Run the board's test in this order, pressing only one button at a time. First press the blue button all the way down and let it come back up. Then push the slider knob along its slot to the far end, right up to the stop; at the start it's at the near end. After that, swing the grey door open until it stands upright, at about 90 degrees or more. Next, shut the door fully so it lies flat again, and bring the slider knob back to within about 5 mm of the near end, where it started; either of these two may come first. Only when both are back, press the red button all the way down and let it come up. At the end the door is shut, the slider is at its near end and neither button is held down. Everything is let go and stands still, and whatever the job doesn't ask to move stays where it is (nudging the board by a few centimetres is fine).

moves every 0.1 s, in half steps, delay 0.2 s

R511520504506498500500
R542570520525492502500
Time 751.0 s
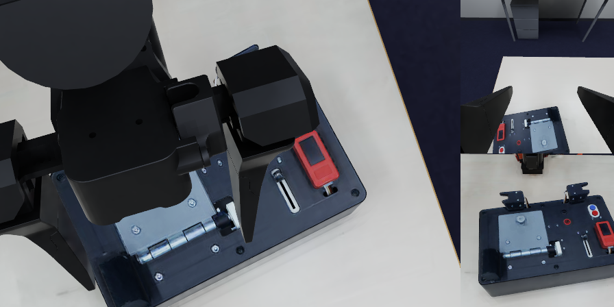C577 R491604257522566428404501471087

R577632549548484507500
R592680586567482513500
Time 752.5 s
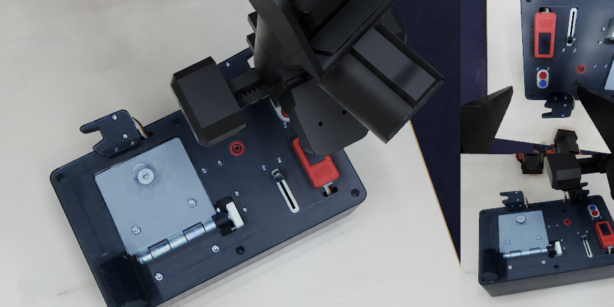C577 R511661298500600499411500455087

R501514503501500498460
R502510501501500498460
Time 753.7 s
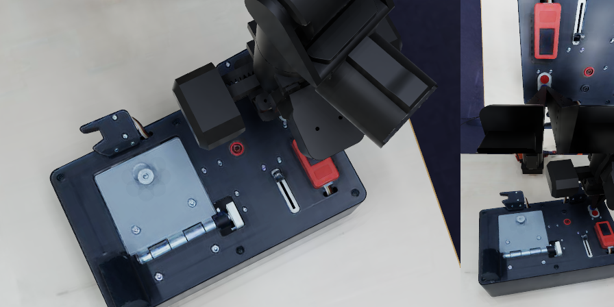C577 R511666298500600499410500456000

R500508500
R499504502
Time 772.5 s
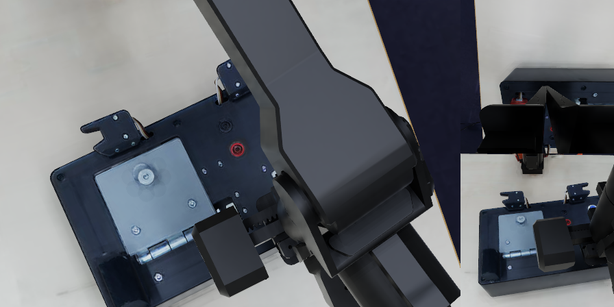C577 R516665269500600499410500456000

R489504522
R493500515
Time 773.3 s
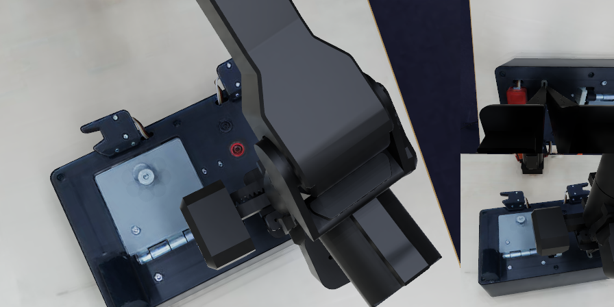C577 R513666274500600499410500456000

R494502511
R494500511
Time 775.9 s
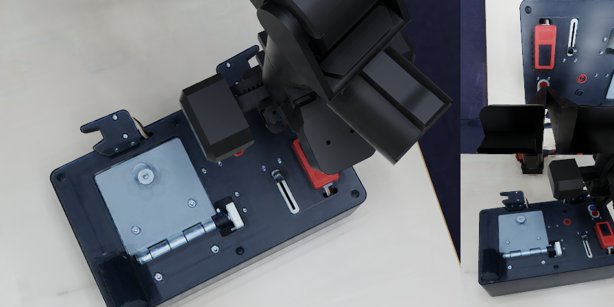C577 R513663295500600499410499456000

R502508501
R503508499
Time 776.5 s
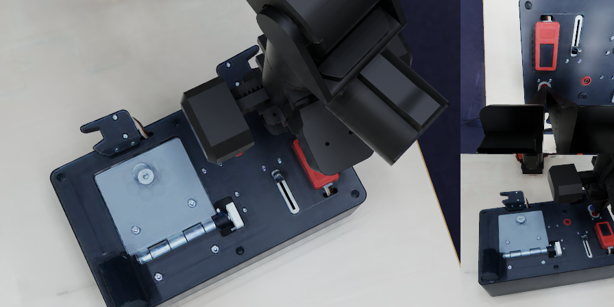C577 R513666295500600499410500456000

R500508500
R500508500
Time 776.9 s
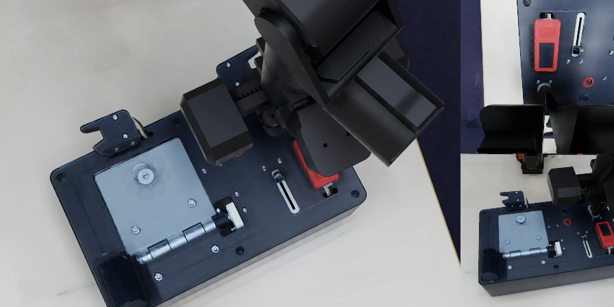C577 R513667295500600498410499456000

hold
hold
hold
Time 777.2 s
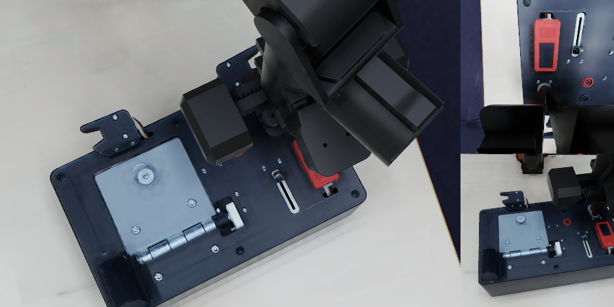C577 R513667295500600498410499456000

hold
R500492500
R499484502
R499476502499498497540
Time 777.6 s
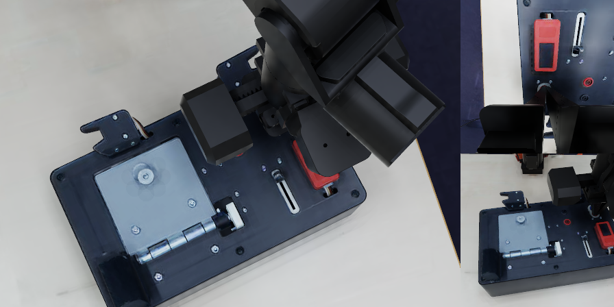C577 R513667295500600499410499456000

R497474503495498496540
R497474501493500496540
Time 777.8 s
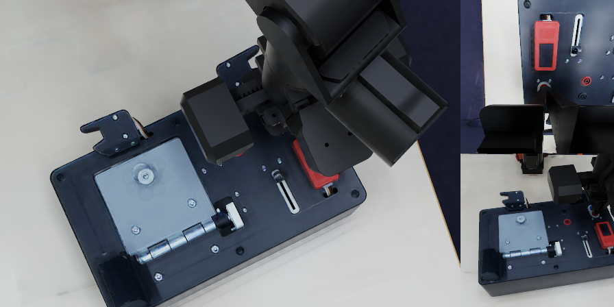C577 R513665295500600499410499456005

R497474503493500496540
R496474505493500496538
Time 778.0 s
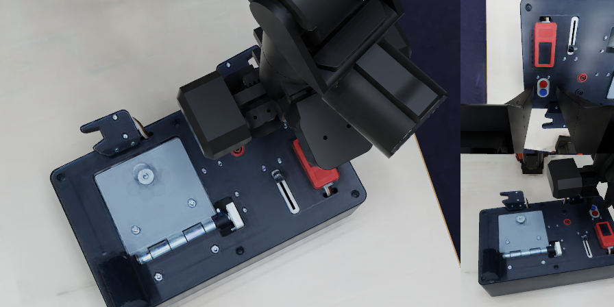C577 R513663296501600497410500455040

R496474507493500496526
R496474505493500496500
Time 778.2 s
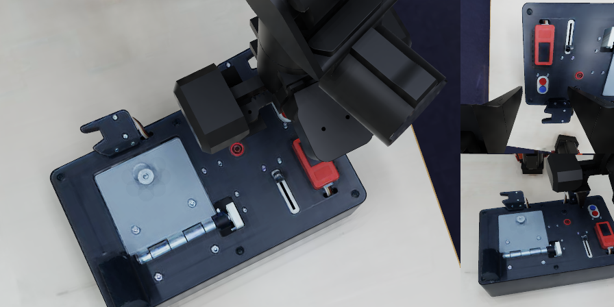C577 R512660296503600495411500455072

R494476505492500498500
R494476506492500498500
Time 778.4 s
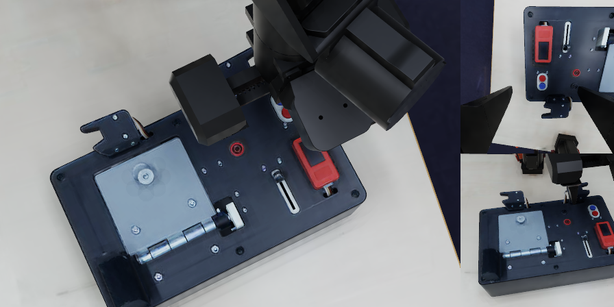C577 R512658296504600492411500455088

R493476508491500495500
R496484505495500496500
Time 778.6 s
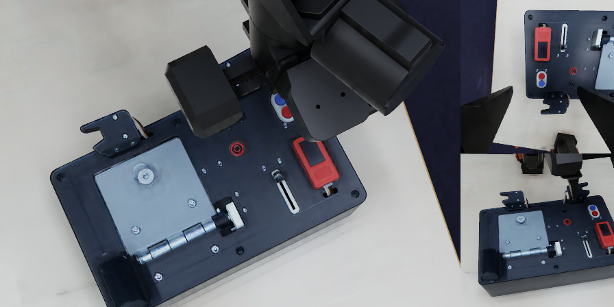C577 R511656297505599490411500455087

R497494501
hold
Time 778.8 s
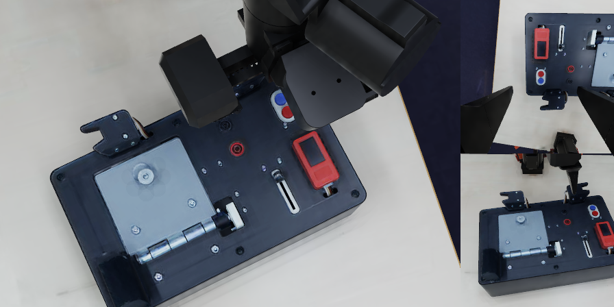C577 R511653298507599487411500455087

hold
hold
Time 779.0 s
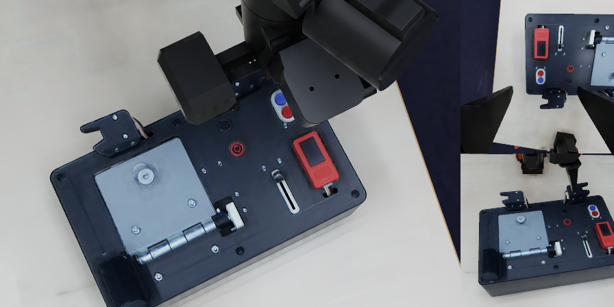C577 R511653298507599487411500455087

hold
hold
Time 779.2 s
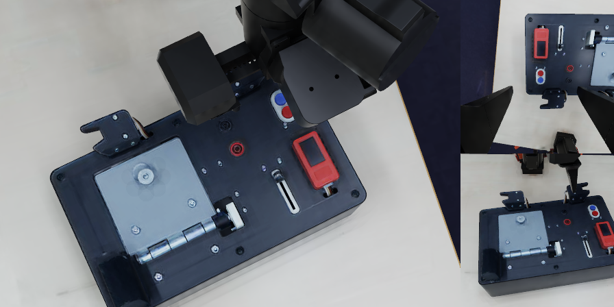C577 R511653298507599487411500455087

hold
hold
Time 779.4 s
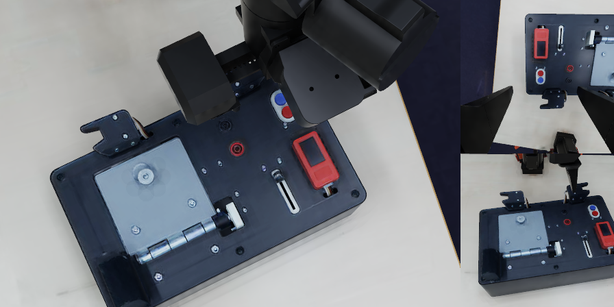C577 R511653298507599487411500455087

hold
hold
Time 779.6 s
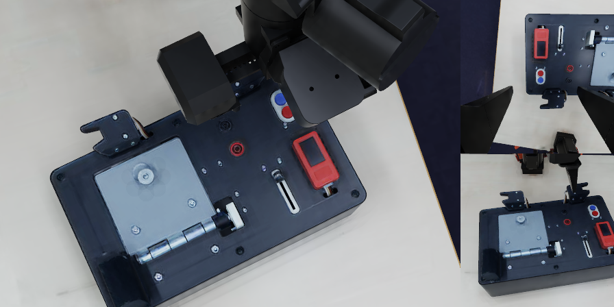C577 R511653298507599487411500455087

hold
hold
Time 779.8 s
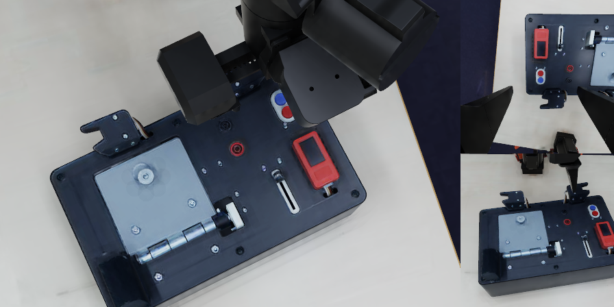C577 R511653298507599487411500455087

hold
hold
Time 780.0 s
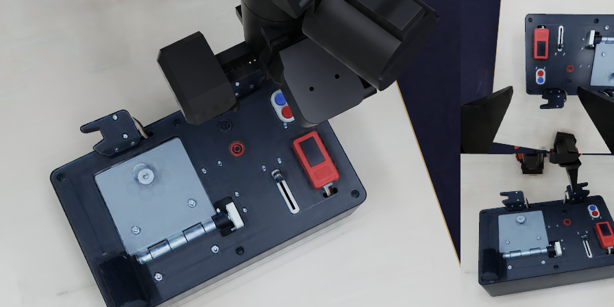C577 R511653298507599487411500455087

done
